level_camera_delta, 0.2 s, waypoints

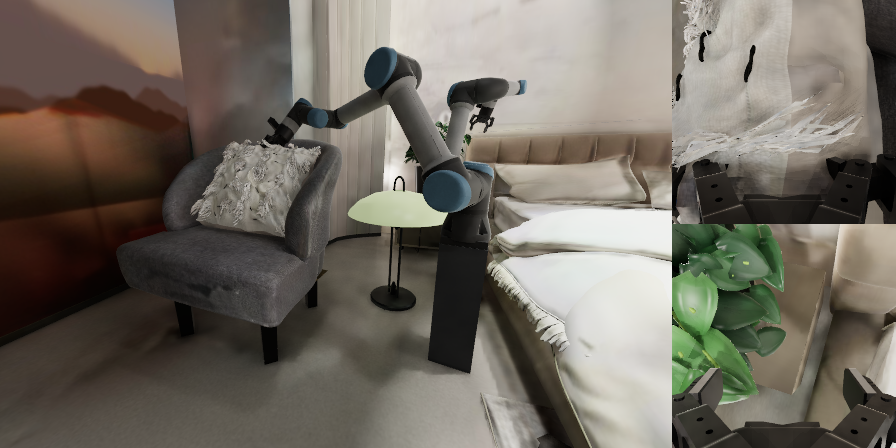R 961 -163 1944, -13 92 37, 99 15 -4, 85. L -304 9 1225, -57 78 -26, 29 49 82, 15. Camera 664, 0 24 97, 100 0 0

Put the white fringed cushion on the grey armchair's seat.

R500500500500500500501 L505514511498499498490
